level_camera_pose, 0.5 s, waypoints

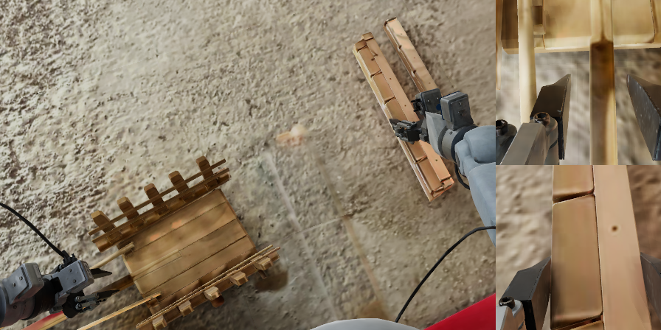R 329 1159 611, -24 74 62, 93 0 36, 53. L -256 1143 254, 57 76 31, 47 1 -88, 35. Camera 1195, 0 92 40, 100 0 0
R582790403476574562593500536053 L436786313557576531547501412035

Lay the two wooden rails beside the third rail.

R582792403476574562593500536012 L438791314557576530547500412030
